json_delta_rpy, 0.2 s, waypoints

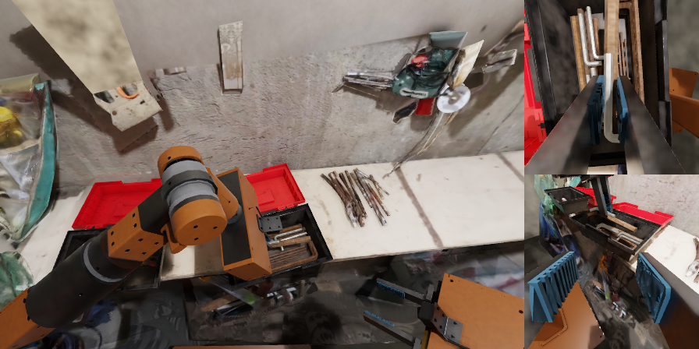R 318 -276 121, 51 74 -43, 82 -57 1, 49. L 431 -91 87, 6 -31 -95, -98 -17 -1, 9. Camera 253 -85 566, 59 -1 -81, -1 -100 0

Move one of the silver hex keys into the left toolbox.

{"right": {"position": {"x": 0.7, "y": 0.5, "z": 0.0}, "rotation": {"roll": -0.4, "pitch": 0.1, "yaw": 0.1}}, "left": {"position": {"x": -2.0, "y": 0.0, "z": -40.0}, "rotation": {"roll": 0.5, "pitch": 0.0, "yaw": -3.5}, "grip": 0.00}}
